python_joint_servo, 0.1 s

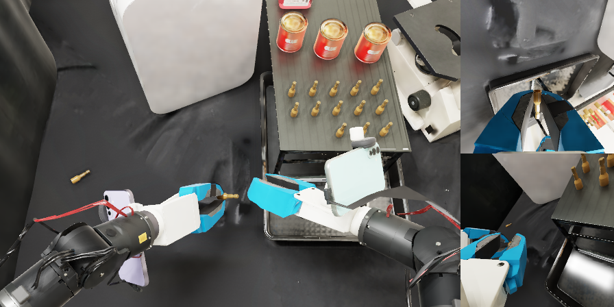R joints -10 60 -39 65 59 85, 286 -86 202, 52 68 -51, 39 -73 -57, 26. L joints -39 68 -49 -4 33 6, 276 -7 149, 48 -49 -72, 86 14 48, 10. Camera 47 -20 886, 40 -1 -92, 1 -100 2
right.servo_j([-0.166, 1.053, -0.677, 1.128, 1.029, 1.482])
right.gripper.move(0.026)
left.servo_j([-0.687, 1.182, -0.851, -0.063, 0.572, 0.108])
left.gripper.move(0.010)

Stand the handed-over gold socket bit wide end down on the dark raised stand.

right.servo_j([-0.147, 1.085, -0.655, 1.173, 1.050, 1.458])
right.gripper.move(0.027)
left.servo_j([-0.663, 1.159, -0.837, -0.126, 0.546, -0.102])
left.gripper.move(0.000)
